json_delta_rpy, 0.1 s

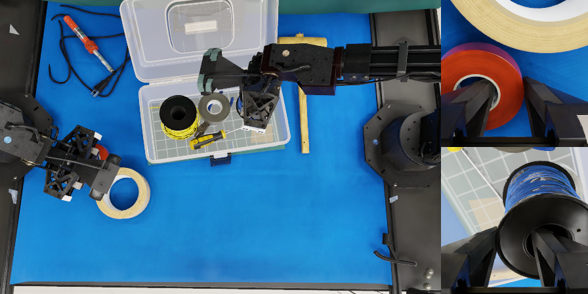R 64 -94 100, 0 -1 -100, 98 -18 0, 26. L -72 278 15, -4 -10 -99, -93 36 0, 22. Camera -168 10 793, 20 -4 -98, 2 -100 5

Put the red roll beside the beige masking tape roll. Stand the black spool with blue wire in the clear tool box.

{"right": {"position": {"x": 1.1, "y": 0.0, "z": 1.8}, "rotation": {"roll": 0.3, "pitch": -0.2, "yaw": -0.3}, "grip": 0.00}, "left": {"grip": 0.00}}
